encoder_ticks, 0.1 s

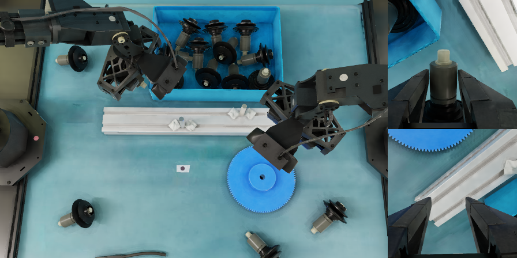R joints -1 -7 32 1 65 -50, 8 -172 127, 0 2 -100, 66 75 1, 34. L joints 22 4 24 -1 63 54, 126 150 101, -1 2 -100, -85 53 2, 24. Camera -184 3 801, 27 3 -96, 1 -100 -2
2037,1969,2415,2054,2782,1475,34,2296,2098,2323,2041,2761,2665,24

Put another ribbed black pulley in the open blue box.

2212,1926,2490,2055,2758,1666,34,2362,2191,2153,2044,2824,2804,0
